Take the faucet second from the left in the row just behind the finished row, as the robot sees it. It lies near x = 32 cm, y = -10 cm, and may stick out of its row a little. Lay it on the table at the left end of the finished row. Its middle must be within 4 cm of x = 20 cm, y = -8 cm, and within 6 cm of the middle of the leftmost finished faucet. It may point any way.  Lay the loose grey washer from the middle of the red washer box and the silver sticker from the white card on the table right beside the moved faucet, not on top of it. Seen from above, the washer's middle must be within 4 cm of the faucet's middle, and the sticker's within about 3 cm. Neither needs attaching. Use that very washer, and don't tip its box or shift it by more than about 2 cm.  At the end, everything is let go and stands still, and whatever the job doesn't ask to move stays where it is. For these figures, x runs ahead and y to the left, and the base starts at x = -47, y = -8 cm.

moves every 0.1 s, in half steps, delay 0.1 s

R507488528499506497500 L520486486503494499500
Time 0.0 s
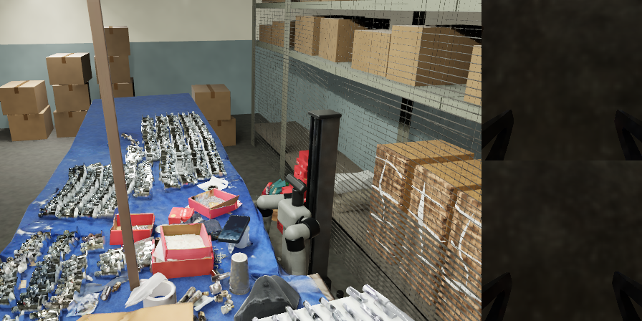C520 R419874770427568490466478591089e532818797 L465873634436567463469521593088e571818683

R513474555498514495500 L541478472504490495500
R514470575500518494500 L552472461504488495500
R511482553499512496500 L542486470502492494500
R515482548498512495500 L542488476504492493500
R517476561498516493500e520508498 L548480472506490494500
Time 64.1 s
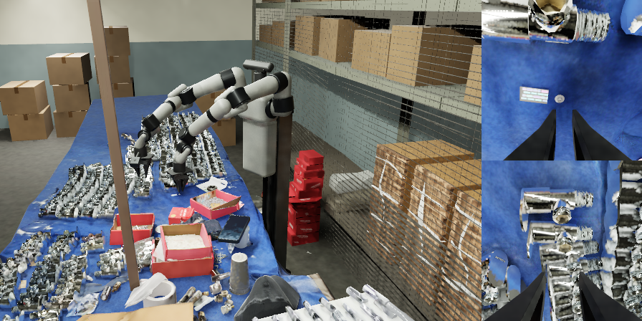C520 R390679694501600499400501505029e436599756 L434692688500600499586501551014e500586685

L558408445
L572422438
L578428435e587440473
L578428438e592446476
L578428438
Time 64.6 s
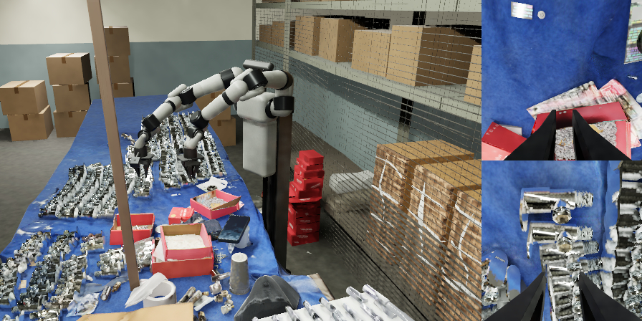C520 R390679694501600499400501505029e436599756 L449673675500600499585501552014e517568680

L572426438
L578430435
L548456463
L516480488
L502498507
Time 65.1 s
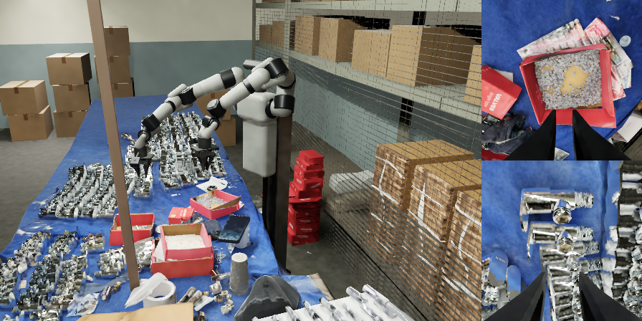C520 R390679694501600499400501505029e436599756 L464658661498600498584503554014e536558680

L502500510
L501500508
L501500508
L502500504
L502500504
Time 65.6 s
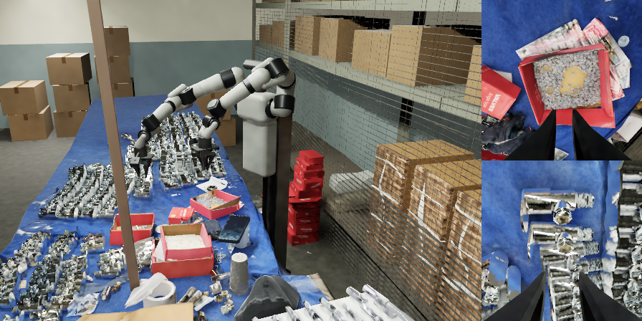C520 R390679694501600499400501505029e436599756 L464658662498600499585502553014e536558680

hold
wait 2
R498504499
R497510497503500500500
R498512496
R504512493
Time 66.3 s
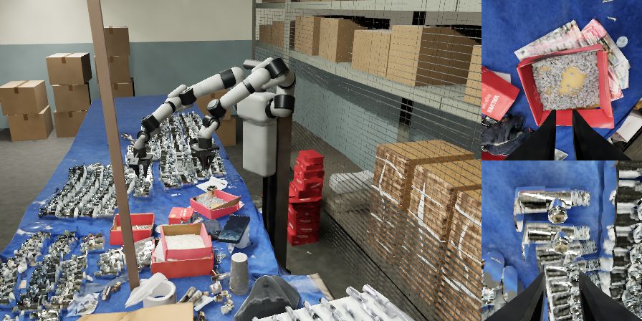C520 R389680694501600500400500506029e436599755 L465658662499600499585502553014e536558680

R501514493
R498512496
R500512497
R501510493
R501510493502500501500
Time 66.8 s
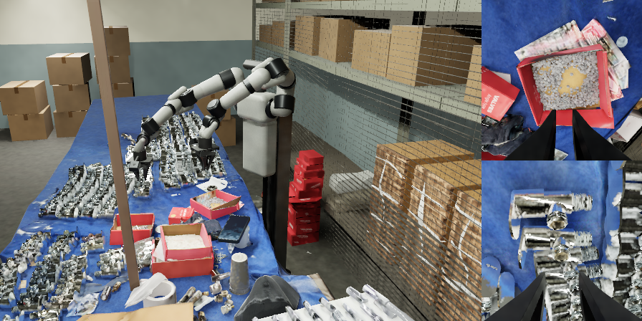C520 R389683694501600501400501505029e437601753 L465658662499600499585502553014e536558680

R501510496
R501512493
R498510496
R500512497
R501512496
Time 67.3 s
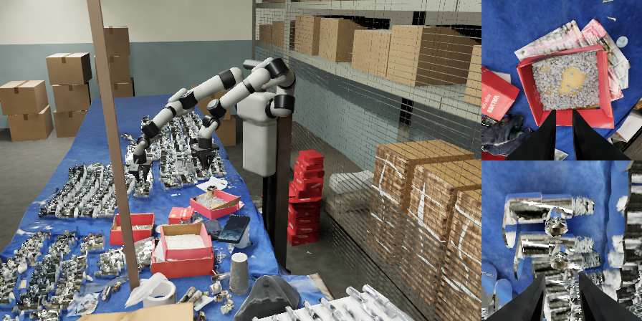C520 R389686693501600502400501505029e437603751 L465658662499600499585502553014e536558680

R498510496
R497510497
R498510496
R500510497
R500512497
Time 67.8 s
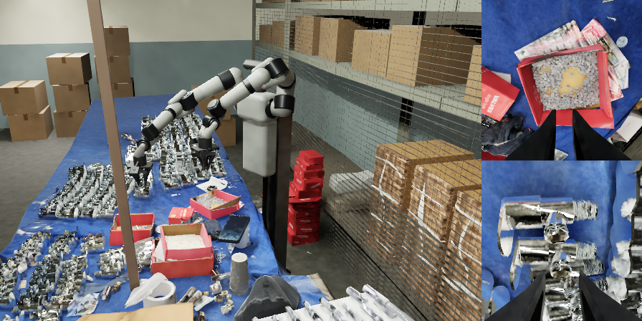C520 R389689693501600502400501505029e437605750 L465658662499600499585502553014e536558680

R498512496
R498510496
R500512497
R500512497
R498510499
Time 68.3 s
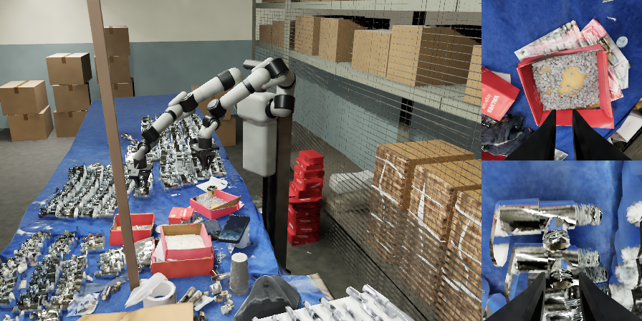C520 R389692693501600502400501505029e438606749 L465658662499600499585502553014e536558680

R498504496
R498504499
hold
R500500500
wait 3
R500500500500500500478
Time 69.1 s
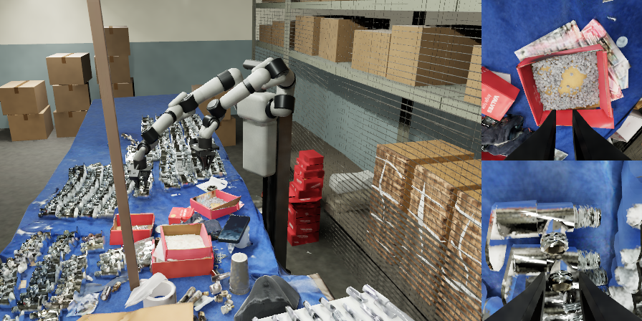C520 R389693693500600501400500505029e438607749 L465658662499600499585502553014e536558680

R500500500500500500478
R499494502500500500489
R500488503500500500490
R500476506500500500490
R499468510500502500490
